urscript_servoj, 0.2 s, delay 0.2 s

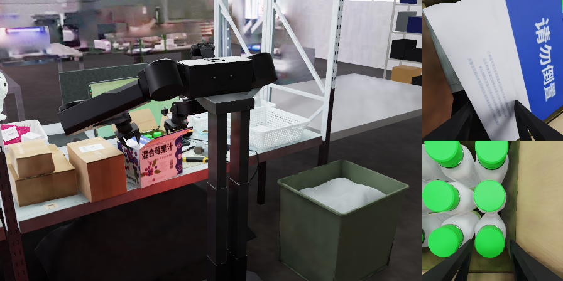R joints -59 15 92 -101 -69 -69 59, 533 4 195, 33 11 -94, 31 -95 0, 47. L joints 49 -52 -73 107 98 42 -47, 513 210 192, 18 -34 -92, -4 -94 34, 50. Torso joints 17. Base. Camera -1259 721 876, 83 -43 -34, -46 -89 0
servoj([-1.0351, 0.2545, 1.6082, -1.7544, -1.2036, -1.2065, 1.0334]) # right
rq_move(136) # right
servoj([0.8537, -0.9085, -1.2730, 1.8669, 1.7109, 0.7348, -0.8166]) # left
rq_move(128) # left
set_torso([0.017])
set_base([0.000, 0.000, 0.0000])

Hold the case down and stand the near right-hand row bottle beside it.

servoj([-1.0119, 0.2513, 1.6013, -1.7347, -1.2006, -1.1869, 1.0128]) # right
rq_move(137) # right
servoj([0.8363, -0.9025, -1.2839, 1.8681, 1.7101, 0.7370, -0.8105]) # left
